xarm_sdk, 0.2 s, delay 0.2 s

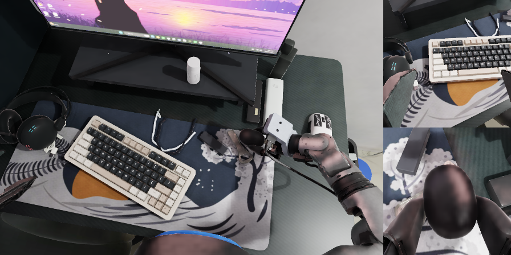R 319 -135 44, 28 72 -63, 93 -37 -1, 46. L 163 338 225, 71 -42 -57, -49 -87 3, 82. Camera 90 11 670, 37 3 -93, 8 -100 0
right.set_servo_cartesian([319.2, -135.3, 43.9, -179.2, -51.1, 67.6])
right.set_gripper_position(478)
left.set_servo_cartesian([163.5, 338.3, 225.1, 177.0, -55.4, -27.1])
left.set_gripper_position(850)

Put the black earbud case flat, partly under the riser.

right.set_servo_cartesian([329.4, -113.2, 45.2, -179.8, -52.3, 53.7])
right.set_gripper_position(14)
